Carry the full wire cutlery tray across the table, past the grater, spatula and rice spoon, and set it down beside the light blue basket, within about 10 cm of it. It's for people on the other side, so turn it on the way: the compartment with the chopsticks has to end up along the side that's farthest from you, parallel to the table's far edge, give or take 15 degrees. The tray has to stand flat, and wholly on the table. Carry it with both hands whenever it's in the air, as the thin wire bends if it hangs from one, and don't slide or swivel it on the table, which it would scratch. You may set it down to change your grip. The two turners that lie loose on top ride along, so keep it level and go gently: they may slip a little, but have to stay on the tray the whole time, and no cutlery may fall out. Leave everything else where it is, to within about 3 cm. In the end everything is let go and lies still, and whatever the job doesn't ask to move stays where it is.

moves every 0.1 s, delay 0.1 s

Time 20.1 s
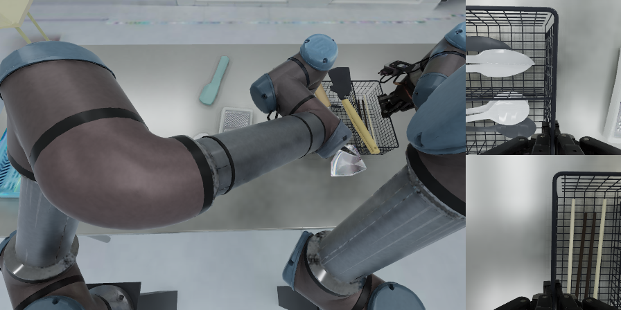C564 R624671370501599510400500502006 L546674372500598520400499502006

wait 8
R497499501 L498498499
R495497501 L496497498500499500495
R490495502500498500494 L491495496500498500495
R485493504500496501494 L486495494500497500495
R481491505500495500494 L482494492500495500495
R478489506500494500494 L480493492500495500495
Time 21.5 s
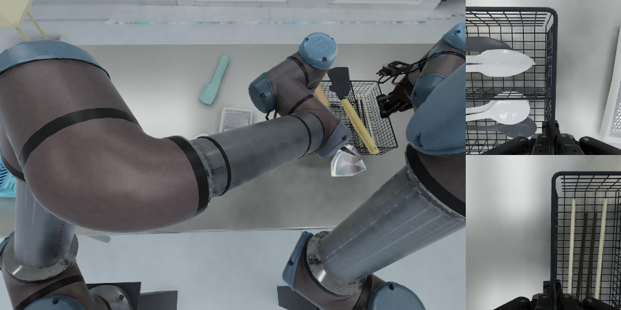C564 R623671370500600510400500501007 L544672371500598520400500501005

R477489507500494500494 L479493491500494500495
R477488506500494500494 L478493491500494500495
R476490506500494500494 L478494491500494500495
R476491506500494500494 L478495491500494500495
R475492506500494500494 L477496490500494500495
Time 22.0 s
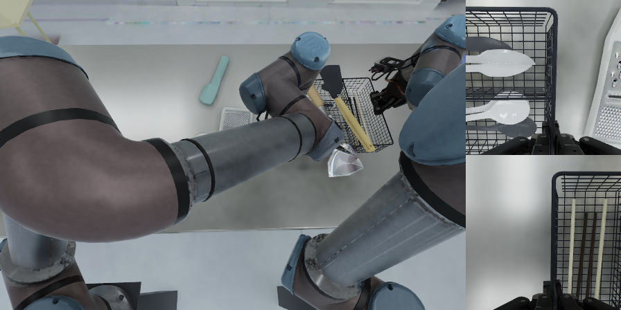C564 R617669371500600510400500496007 L538670368499598520400500496005

R474493507500494500494 L477496490500494500495
R474493507500494500494 L477497490500494500495
R475493507500494500494 L477497490500494500495
R475494506501494500494 L478498490500494500495
R474495506501494500494 L478499490500494500495
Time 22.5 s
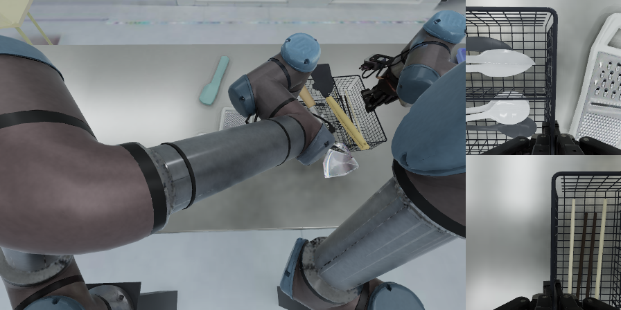C564 R610667373499600509401500490007 L532668365497598520401500490005

R474496506501494500494 L477500490500494500495
R473497506501493500494 L477501490500494500495
R473497506500493500494 L477501490500494500495
R474497506500493500494 L477501490500494500495
R474497506500494500494 L478501490500494500495
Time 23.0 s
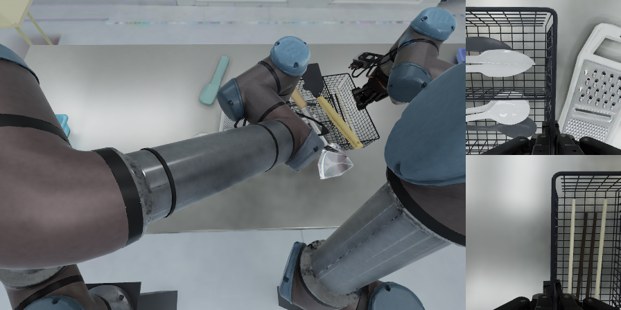C564 R603667374499600509401500484007 L525668362496598519401500484005

R474497506500494500494 L478501490500494500495
R474498506500494500494 L478502490500494500495
R473498506500494500494 L478502490500493500495
R473499506500494500494 L478502490500493500495
R473499506500494501494 L478502490500494500495
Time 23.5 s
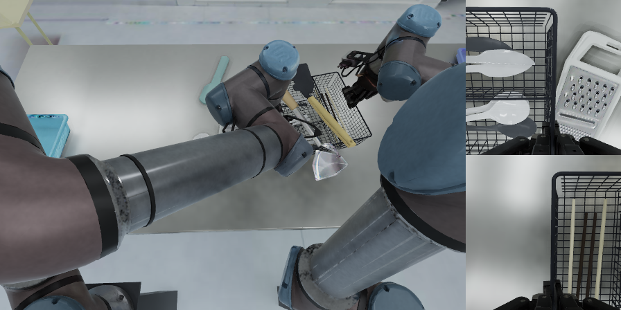C564 R595666376498600509402500478007 L519668359495598519403500478005

R474499505500494501494 L478501490500494500495
R474498505500493501494 L479501490500494500495
R473498505500493500494 L479501490500494500495
R473498505500493500494 L479501489500494500495
R473498505500494500494 L479502489500494500495
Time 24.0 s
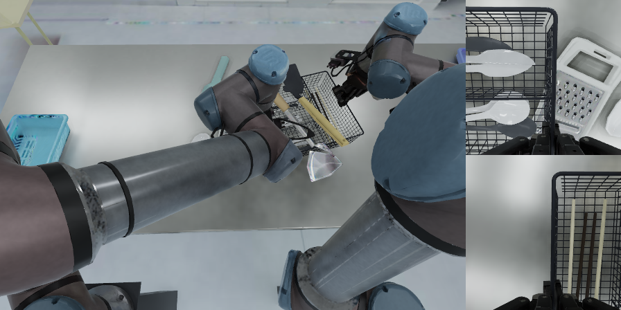C564 R588666377497600509404500472007 L513668356494598519404500472005

R474498505500494500494 L479502490500494500495
R474499505500494500494 L479502490500494500495
R474499505500494500494 L480501490500494500495
R473499505501494500494 L480501490500494500495
R473498505501494500494 L480501489500494500495
